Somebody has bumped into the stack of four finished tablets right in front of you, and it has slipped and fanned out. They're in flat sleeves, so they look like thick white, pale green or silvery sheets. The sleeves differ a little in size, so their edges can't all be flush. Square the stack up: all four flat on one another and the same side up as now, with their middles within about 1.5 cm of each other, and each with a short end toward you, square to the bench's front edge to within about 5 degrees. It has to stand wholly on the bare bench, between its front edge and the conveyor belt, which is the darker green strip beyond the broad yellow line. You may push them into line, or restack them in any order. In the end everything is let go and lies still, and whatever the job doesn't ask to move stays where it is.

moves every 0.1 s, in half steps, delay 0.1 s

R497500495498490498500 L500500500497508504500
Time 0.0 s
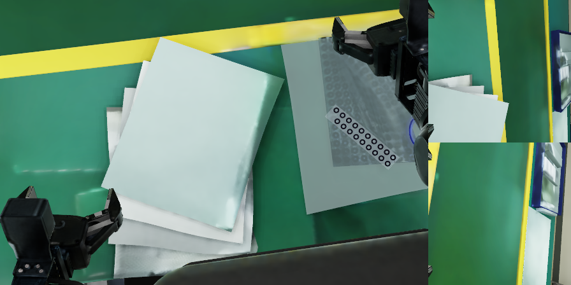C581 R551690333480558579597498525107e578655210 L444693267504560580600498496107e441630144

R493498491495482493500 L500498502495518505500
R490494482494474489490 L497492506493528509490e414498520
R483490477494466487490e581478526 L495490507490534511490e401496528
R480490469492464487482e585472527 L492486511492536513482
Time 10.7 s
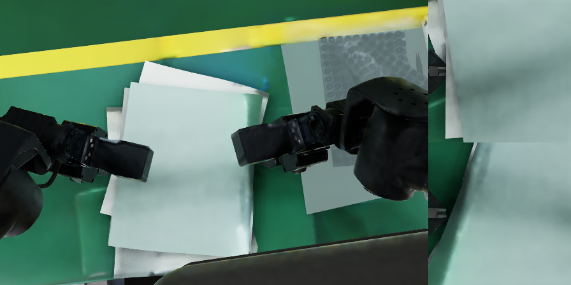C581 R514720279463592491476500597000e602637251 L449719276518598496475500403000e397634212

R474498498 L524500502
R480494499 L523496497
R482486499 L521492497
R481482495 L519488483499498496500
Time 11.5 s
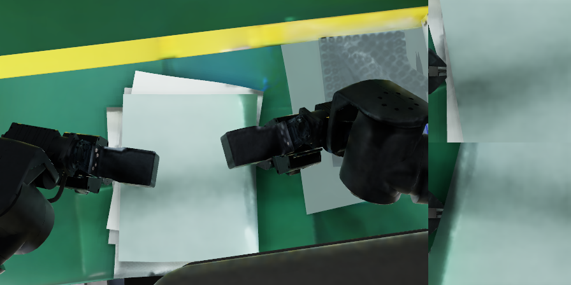C581 R513719278469595491474501597000e599637252 L450717269517599498487500401000e396634207

R475490490502494502500 L517498468499494496500
R475490490502494502500 L516496472501492496500
R475496490499494504500 L517502478
R477500492499496504500 L516506490
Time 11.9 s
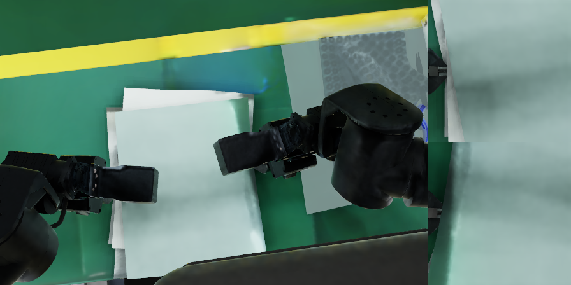C581 R512720277470595491472500596000e598638253 L450718264517599498493500400000e395634202

R489498494 L507502495
R497494495499496504500 L499500492
R502494498 L493498491
R508494501 L489498492
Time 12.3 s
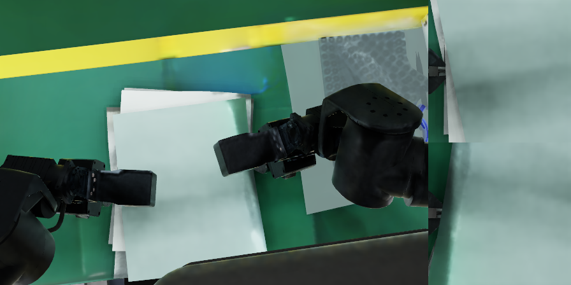C581 R512720277469595490471500596000e599637253 L450718263519598498492500400000e395633201

R512496504 L486500496
R514500504 L488500496
R514500502 L488500496
R514500502 L486500496
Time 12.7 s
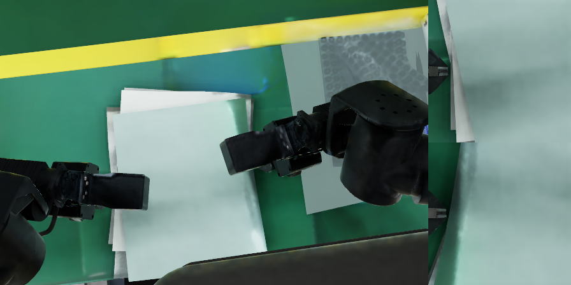C581 R514719277469595490471500596000e600636253 L447718263519598498491500400000e393631200

R508500501 L492498497
hold
hold
hold
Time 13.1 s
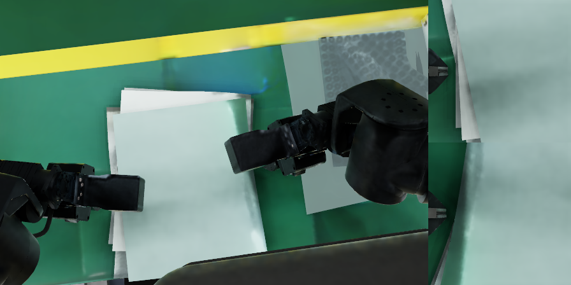C581 R515719278469595490471500596000e601636253 L446718262519598498491500400000e393631200

hold
R502492484503500492500 L505492497499488504500
R506484471504500484500 L511486496499476508500
R500480460505498482500 L521484493501472508500
R499480464507498483500 L522484491501472508500
R487488476503496492500 L529492492500486502500
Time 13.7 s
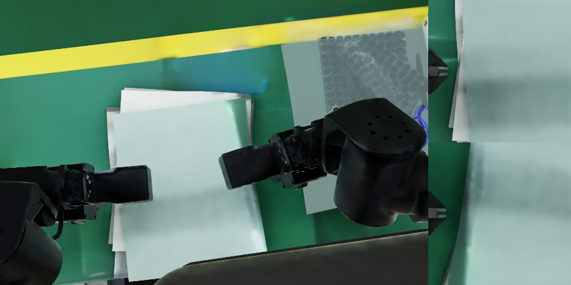C581 R518716271482598494472500596000e598637254 L447715262511599502512500401000e396635199

R475498490 L535502499
R480502501 L524504502
R484502500 L516502502
R484500500 L514502502
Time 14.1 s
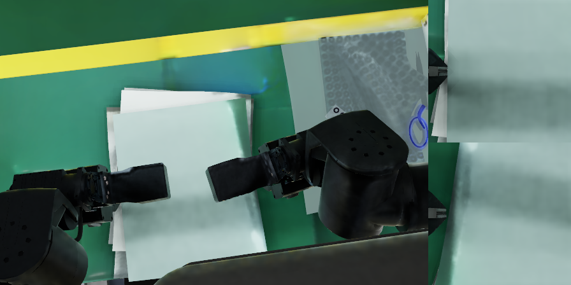C581 R514716270482598494470500596000e595638256 L453715261512599502513500401000e400638200

R482500499 L516502502
R484494500 L516496502
R484490498 L514492502
R484486502 L512490514500508498500
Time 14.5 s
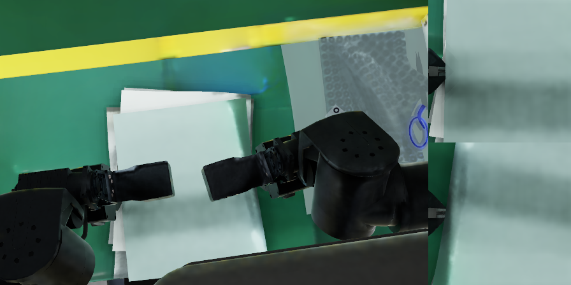C581 R514716270484598494472501596000e593638256 L453715262511599502514500401000e400638202

R483484504 L510488528500514498500
R481486507501498508500 L507490548500520498500
R480490509501498510500e505504491 L506494557500526498500
R483494508501498508500 L508498552501522496500
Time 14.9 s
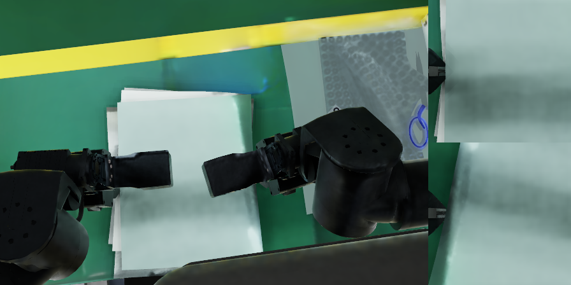C581 R513715272482598494472501596000e594638256 L452714270510599500501500400000e400638207

R483498504499498506500 L511500538501516496500
R486502502499498506500 L511504518500508498500
R486504502 L514508504
R508502499 L496508497
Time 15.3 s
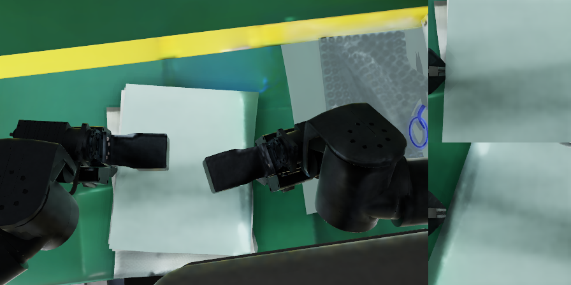C581 R513717272480598493472501596000e596638255 L451715275510599499496500400000e399637211

R529496498 L474502500
R527518498 L469520507500504502500
R516542500501500496500 L474540514501506508500
R496534497 L499532508501504506500
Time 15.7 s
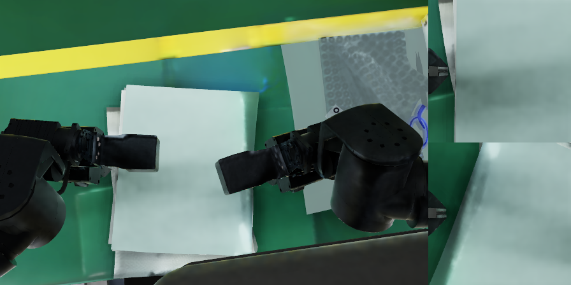C581 R517720272479598493471500596000e598638253 L447719276509600499492500400000e399637210

R478516499 L518516501
R473504502 L524506500
R477500503 L520502499
R477500505 L523500497
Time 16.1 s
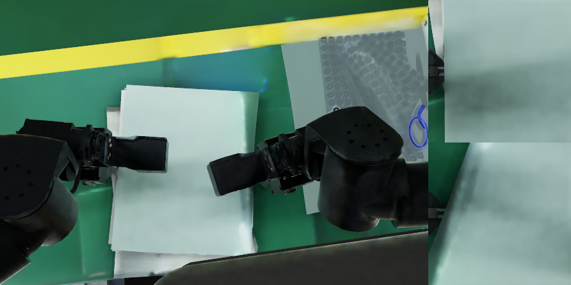C581 R513722272480598493471501596000e594640253 L449721276508600499492500400000e401639212

R475500502 L531500497
R483494504 L529496498
R484488502 L529492498499504496500
R482484499 L526488488499500494500
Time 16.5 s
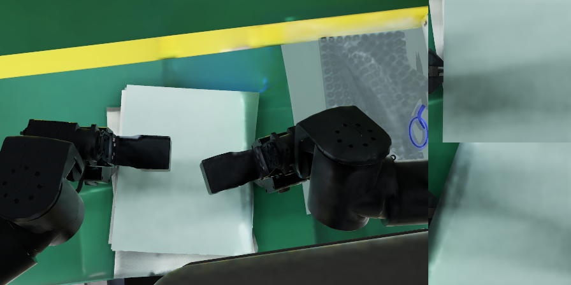C581 R513723272482598493472502596000e592641254 L450721276506600499493500400000e402639211

R480480497504498503500 L524486477501496494500
R474480496506496501500 L518490462501490492500
R469484491504496499500 L515496456499486492500
R467488491 L512500459499488494500
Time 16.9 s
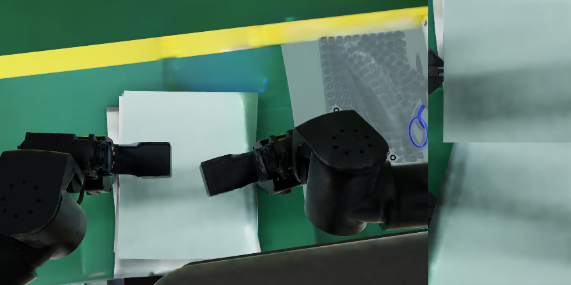C581 R513722271486599494473502596000e591641255 L450720270508600500502500400000e401639208

R469490493504496503500 L515500470499492494500
R474496498504496503500 L521500483499498494500
R474500500501496504500 L519504495
R500496502501496506500 L494502499
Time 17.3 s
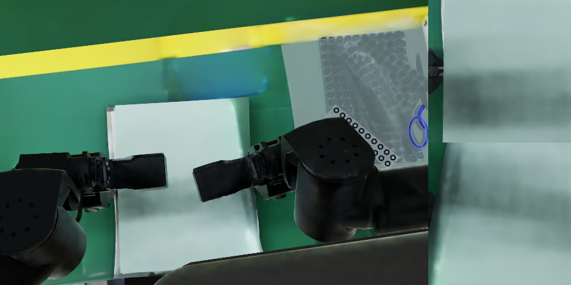C581 R512722270488599494473502596000e590641255 L449721266508600500507499400000e400638203

R524492504503496507500 L470500498
R527494480490500499500 L470500471
R525500455475504488500 L481500449501498504500
R509498441475504490500 L499504427
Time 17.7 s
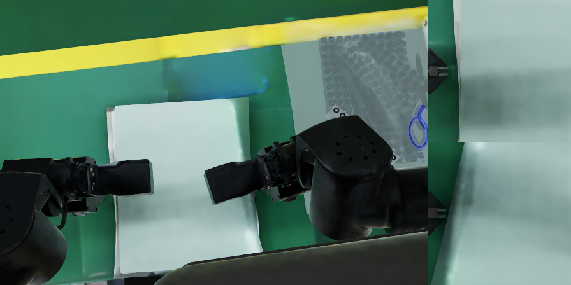C581 R517722265488598486472511596000e592640254 L445721262510600501506501400000e397635199

R505498440479504491500e488512488 L502504421498500502500
R505500440481502493500 L500504429
R502502448482502495500 L503504440498500502500
R503500456485502494500 L501504450
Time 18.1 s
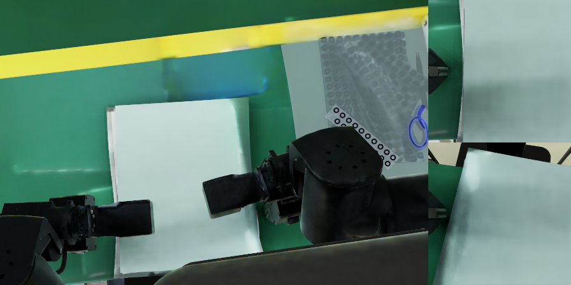C581 R518721254493596472476526594000e590642253 L445721249508600501507500400000e394632193

R501500464487502494500 L503504456
R500500470488502496500 L499502464500500502500
R501502478492502497500 L500502472
R499504482490502497500 L506504477
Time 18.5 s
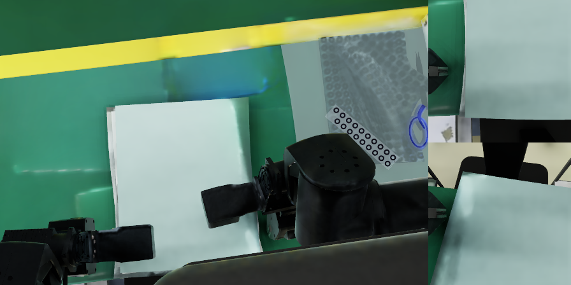C581 R519721248496593465478534592000e589643252 L445721242507600501507500400000e394630189

R496504485488502496500 L505504482500498502500
R494504489492502497500 L506504485
R493502491492500497500 L510504485
R494502489490500497500 L508504485
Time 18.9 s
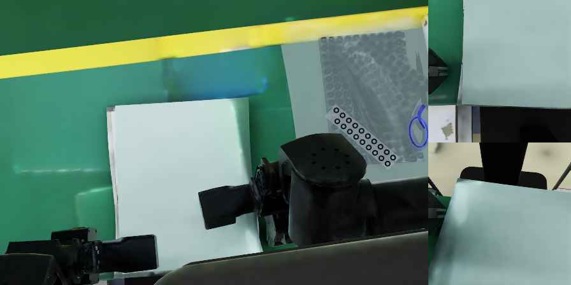C581 R518722244498590457480541589000e587644252 L446722239506600501508500400000e394630187

R493504493492502497500 L506504487
R495504493 L506504489
R496502497 L505502495
L502502498
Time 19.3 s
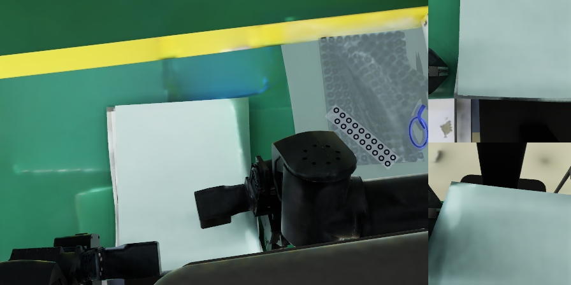C581 R518723243499589454481545587000e585644252 L447723237506600501508500400000e395630187

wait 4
R494500501 L508502499
R486502500 L514502500
R480502499 L518500501
R478500499 L520500503
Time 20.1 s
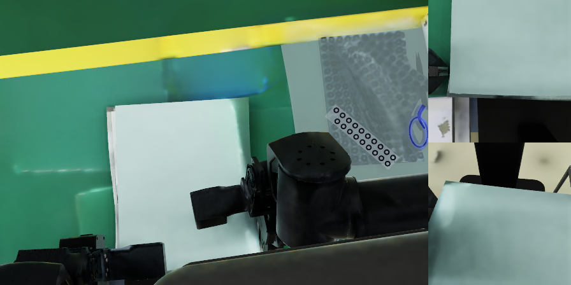C581 R516723243500589454483545587000e583645253 L449723237506600501508500400000e396632187

R474500498 L524500502
R466500499 L532500503
R465496501501496504500 L530496504
R467494503501494506500 L529492506
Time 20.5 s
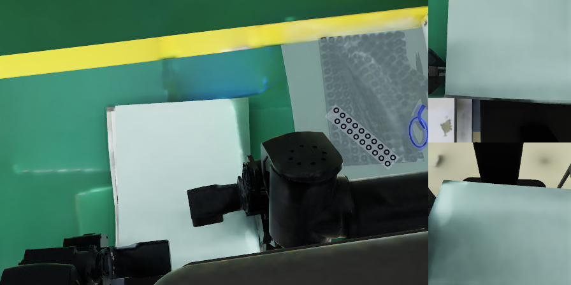C581 R516723243502588453485547587000e581645253 L449724237503600500509500400000e398634188

R467494515501494506500 L528490516501502494500
R466492527503494509500 L526490526501500494500
R465492543505492509500 L527490538503500492500
R465492559507492509500 L527490552507500493500
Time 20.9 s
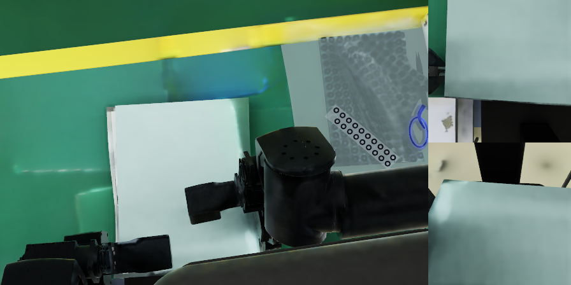C581 R516723243504586449484551585000e579644255 L449724237503600496511495401000e398635189

R463494569511494510500 L525490560509500493500
R500500500500500500500 L500500500500500500500
R500500500500500500500 L500500500
R502500476494496501500
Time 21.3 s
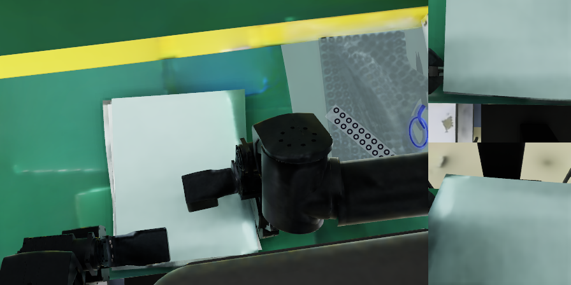C581 R515723245504586449482550585000e579643257 L448724239503600496511496401000e398635190

R501500494
R499500494
R500500498
hold
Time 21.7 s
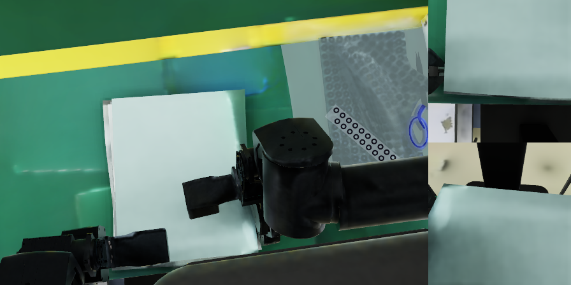C581 R515723245504586449482550585000e579644256 L448724239503600497511497401000e398634189

R496500501505500505500 L505498505505502497500
R491500505511500510500 L507496509509504493500
R485498504509500507500 L513496508507504495500
R479498503 L519496507
R473498502 L525496508
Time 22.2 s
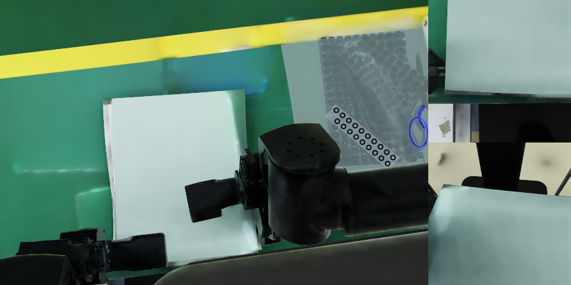C581 R515723245502588453482547587000e581644255 L448724239504600500509499400000e397634188

R467498501 L531496509
R469492503503496507500 L529490510
R469488505503496507500 L528486512503502494500
R468486513503496509500 L528484516503502494500
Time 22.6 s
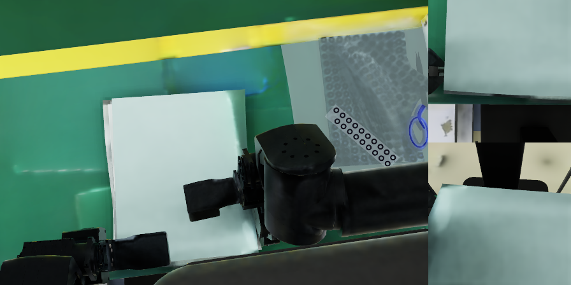C581 R515723245503588453484547587000e580644255 L448724239502600499510499401000e398635189

R469484520503496509500 L529484521503502492500
R470486526503494509500 L529486525503502492500
R468486526501494508500 L529488523503500492500
R468488526503494509500 L527492522503500492500
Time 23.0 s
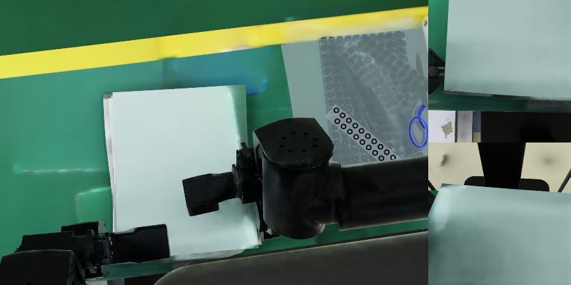C581 R515723248504588453483547587000e579643257 L448722243503600500511500401000e398635190

R466486523502494510500 L526494518501502494500
R465486521502494510500 L526494518501502494500
R466486521503494509500 L528494516501502492500
R467492515501496508500 L527498510501502492500
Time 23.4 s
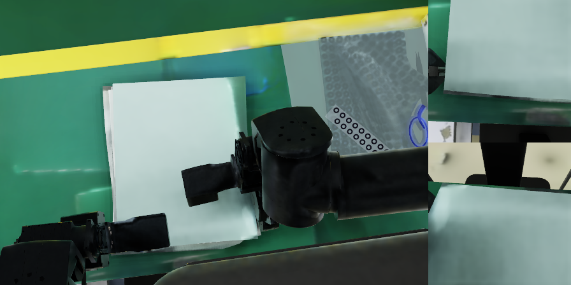C581 R515723252504588453482547587000e578643258 L448722246503600500513500401000e399636191

R466498511501496508500e487508494 L527504506501502494500
R491496507503496509500 L507502497501504494500
R513496506504496511500 L483498491501504492500
R515482518506498511514 L479480503501502492514
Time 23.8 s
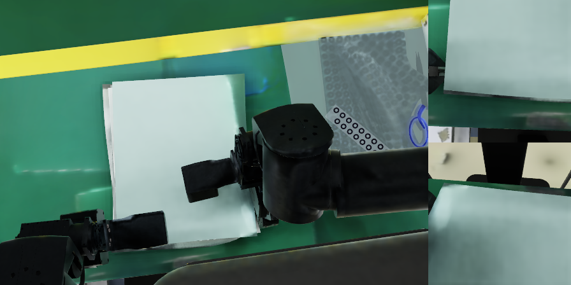C581 R515723252502588453478546586000e581642258 L448723246507600501511501401000e397634191

R516472529507504507512 L475472519501500496512
R516456545516508517531 L472456540502498488531
R520444558523512524524 L466442550503498480524
R525438560522516526539 L454432564507498479540
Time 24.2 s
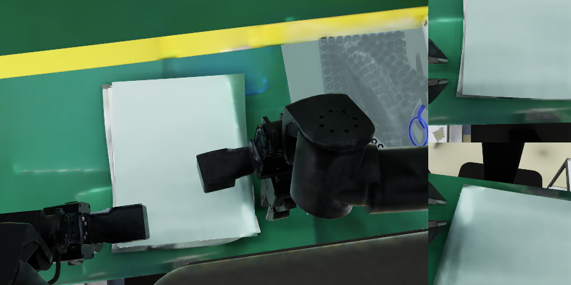C581 R518714261489592463478534591030e592639255 L444715251518598501511499401030e391627191

R526436558522514528528 L454432564505498479529
R528434559524514528540 L452432566505498481540
R528436559524516526529 L450434563505498481529
R525444548520514525535 L453442556505498482535
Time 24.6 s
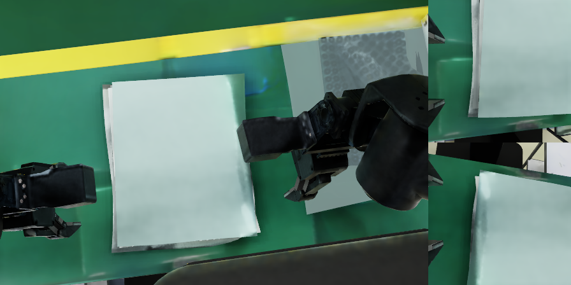C581 R521700274467593482482512598078e607635248 L438700263537593503511499401078e384616192

R522452542519512523522 L456452548504498484522
R520470529512510514519 L469470532501498490519
R516480517507506507509 L475482520501498496509
R507490507503502505505 L486492510500500498505
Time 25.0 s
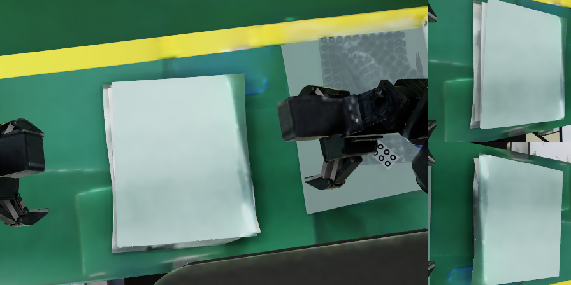C581 R524693280455589494488501599105e615631241 L434693270546589505511500401105e382612192

R504498503 L487498504
L492502499
L494502501
L494502501
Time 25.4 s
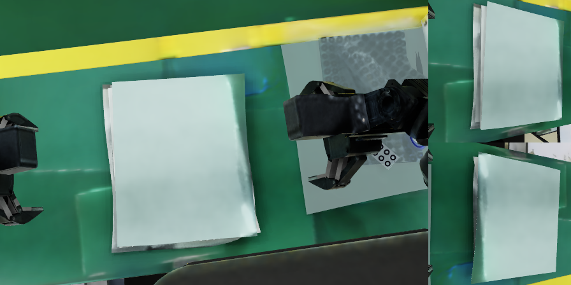C581 R524693280454589494488500599106e616631240 L433692270546589506511501401106e382611192

L494502501
L494502499
hold
hold
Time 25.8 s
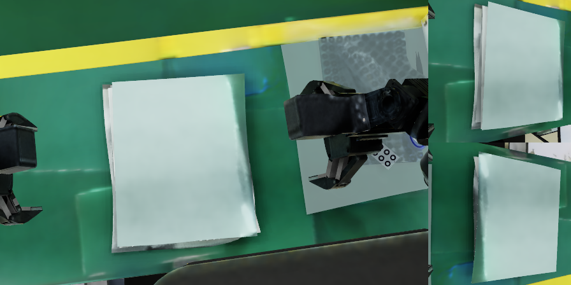C581 R525693280454589494488500599106e616630240 L432692270545589505511500401106e382611192

hold
hold
hold
hold
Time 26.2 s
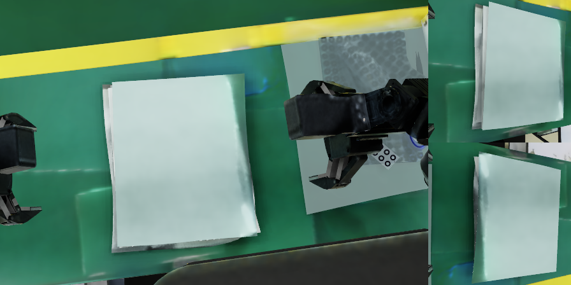C581 R525693280454589494488500599106e616630240 L432692270545589505511500401106e382611192

hold
hold
hold
hold
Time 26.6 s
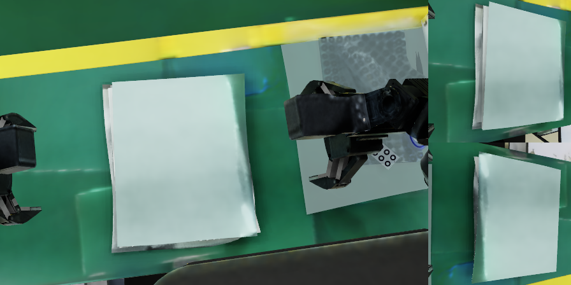C581 R525693280454589494488500599106e616630240 L432692270545589505511500401106e382611192

hold
hold
hold
hold
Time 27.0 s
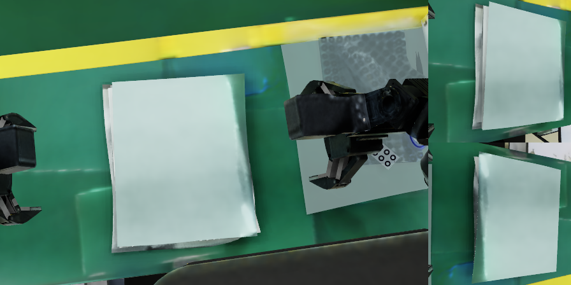C581 R525693280454589494488500599106e616630240 L432692270545589505511500401106e382611192

done
